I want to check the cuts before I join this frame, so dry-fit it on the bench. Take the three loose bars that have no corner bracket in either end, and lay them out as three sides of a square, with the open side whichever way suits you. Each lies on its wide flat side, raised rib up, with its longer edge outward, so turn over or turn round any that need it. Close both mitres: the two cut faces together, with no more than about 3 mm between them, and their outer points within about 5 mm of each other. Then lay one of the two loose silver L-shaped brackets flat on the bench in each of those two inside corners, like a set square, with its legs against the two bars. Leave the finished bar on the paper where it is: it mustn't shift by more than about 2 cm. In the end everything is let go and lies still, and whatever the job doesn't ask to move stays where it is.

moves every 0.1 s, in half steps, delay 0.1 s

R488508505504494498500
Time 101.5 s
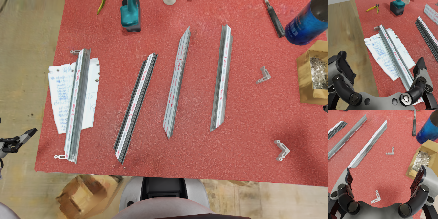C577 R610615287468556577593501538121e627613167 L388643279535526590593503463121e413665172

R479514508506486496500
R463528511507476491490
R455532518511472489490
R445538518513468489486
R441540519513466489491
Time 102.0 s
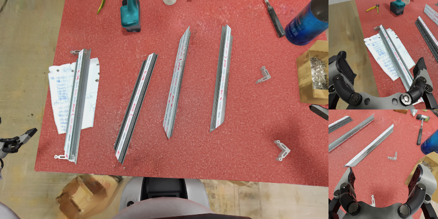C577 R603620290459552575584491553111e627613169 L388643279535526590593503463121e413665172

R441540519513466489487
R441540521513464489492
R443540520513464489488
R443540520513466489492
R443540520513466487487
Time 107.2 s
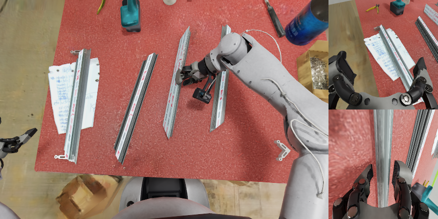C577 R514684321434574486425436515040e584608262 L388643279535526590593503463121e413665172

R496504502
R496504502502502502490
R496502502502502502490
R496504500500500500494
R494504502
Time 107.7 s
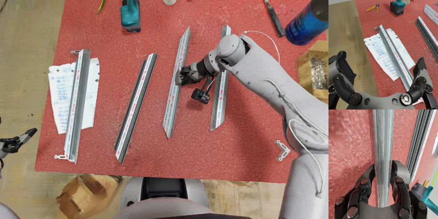C577 R513685322434574487425436515031e584609262 L388643279535526590593503463121e413665172

R494504502
R496502500500500502485
R498500500500500502485
R498500500500500500486
R500500500500500500487
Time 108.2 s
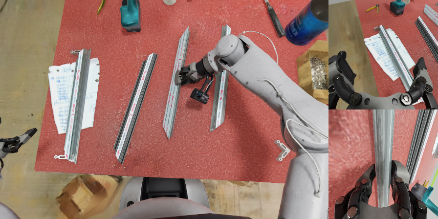C577 R512685322434574487425435515029e583609262 L388643279535526590593503463121e413665172

R500500500500500500487
hold
R500486500
R500472500
R498452502500504500490 Le486486477
R498442504500506498490 Le482484471
R498448502500512494490 L500506498
R496458502499520492490
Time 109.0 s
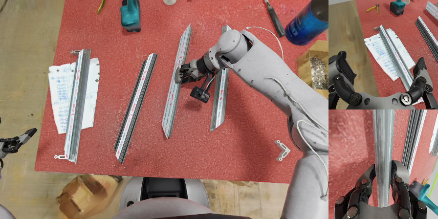C577 R512677322436576489424438520029e586604261 L388643279535526590593503463121e411663169

R494472498497528488490
R492478497495532486490
R490482495495532486490 Le486486477
R490484495495532486490 Le484484475
R490484495493532488490 L500504498
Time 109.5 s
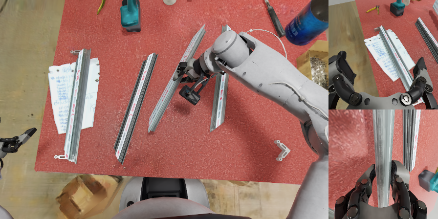C577 R511674321446584502425450545029e591599259 L388643279535526590593503463121e410662168

R490484495491532489490
R490486497489532489490e490474503
R488488495489532489490e482466503
R492488497491532487490 Le486484479
R492488495489532487490 Le484482477
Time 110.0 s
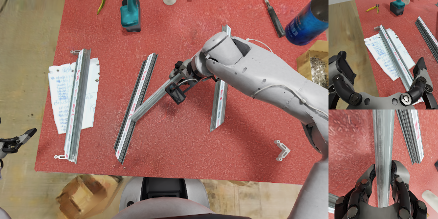C577 R510672320456589508437462568029e589595259 L388643279535525590593503463121e409661166

R490488495487532489490e466458505 L502504500
R486486495487532491490e458446505
R494488500489532489490
R496488502487532489490 Le486484481
R494488500485532491490 L514502503496500498500e482478475
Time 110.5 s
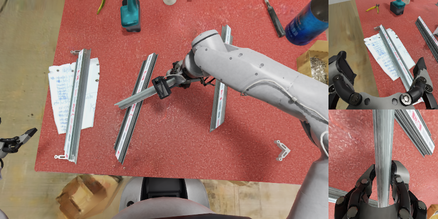C577 R507671318467594507461480590029e581586260 L388643279535525590593503464121e407659164

R492488503487534493490 L528506504490502497500
R492490501488534495490 L547504508487502493491
R494490498486534495490 L559504511483502491491
R494490500484534495490e466484501 L569504515481504491486
R492490501484532497490 L571504515481504491491
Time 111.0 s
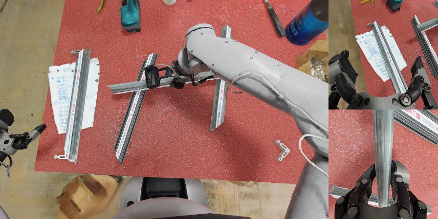C577 R506669316472596502488494599029e574582261 L397644281536534587593493464112e404656161

R494490502486532499490 L573504514481502491487
R494490500486534499490 L573502516483502491492
R494490500484536501490 L573500516483504491488
R492490499484534501490 L571502517481504489492
R494492498484534503490 L571502517481502491488
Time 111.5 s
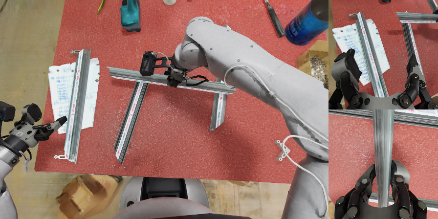C577 R504667315472596496519510598029e569581261 L414646284541546579591478466095e398654166

R490492497484534505490 L571502517483502491491
R490490499485534507490 L573502516483504491487
R492488499485534507490 L571502517481504491491
R494490498485534509490 L571502517481502491488
R492490499485534511490e526514500 L571502517483502491492e462474553
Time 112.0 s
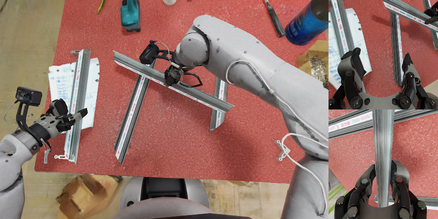C577 R502666314466594491546525585029e570583261 L432648288546556569588464470077e390651177

R494490496487534511490e530514500 L571504517483502489490e464472557
R492490495487534513490 L567506517481502491494
R490488495487534515490 L566506517481502491491
R492488497487536515490 L568502519483502491494
R492490497489536515490 L568504519481502491488
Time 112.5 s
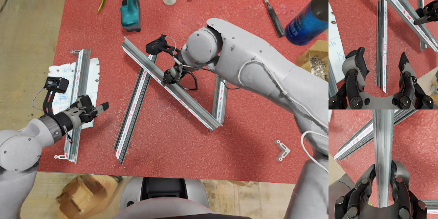C577 R500664313454589493567540563029e577585261 L449649291552563558584451477063e385647193

R492490497489534515490 L568504519481502491491
R492488497491534517490 L568504519483500489494
R492486497491534517490 L568504521483500489500e515494567
R494488494491534517490 L566506521481500491500e517492567
R492488497493534519490 L564506521481500491500
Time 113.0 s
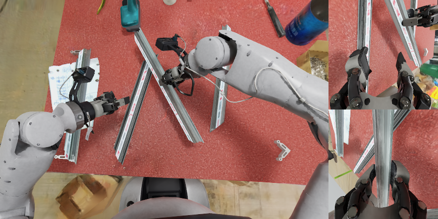C577 R497663313442581502576554536029e586586258 L467651295559567545579440486053e389647210

R494488494495532518490 L566504519481500491500
R494490494495530516490 L558506520483498491500
R496490496497520512490 L537504515490498495500
R496492496499516510490 L529506514492498497500e510492525
R496490498499516508490 L527506514492498497500e508490523
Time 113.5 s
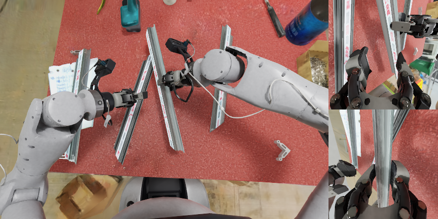C577 R496661312434574515575565514029e595590255 L482651298565568534574433495053e397648223

R496492496499514508490 L525506512494498496500
R496492500501512508490e517516493 L519506511494498496500
R498494500500508506490 L513506509
R498494500500506506490 L511506509496496498500
R498492500500506504490 L509506509
